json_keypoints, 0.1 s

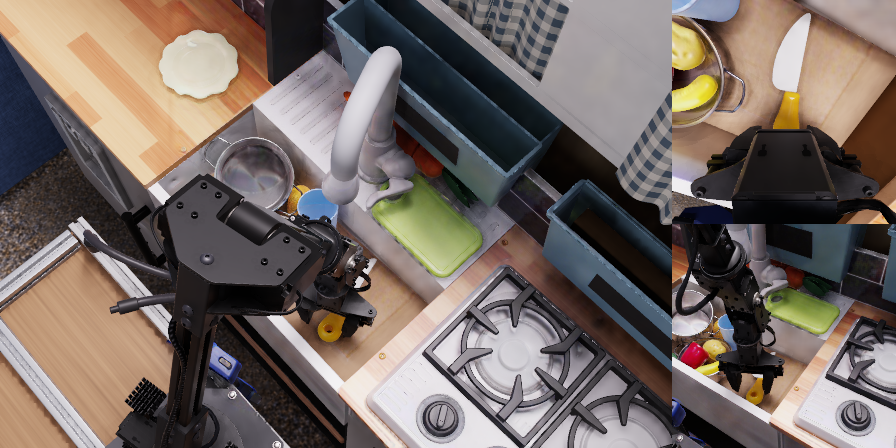R 214 41 -51, -7 -3 -100, 43 -90 0, 40. Camera 26 -168 844, 28 29 -92, 73 -69 0
{"arm": {"points": [222.6, 44.7, 68.4, 201.1, 67.8, -51.1, 227.1, 13.9, -51.2]}}

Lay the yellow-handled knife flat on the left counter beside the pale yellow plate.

{"arm": {"points": [223.7, 43.5, 61.7, 202.4, 66.7, -58.0, 228.6, 12.4, -58.0]}}
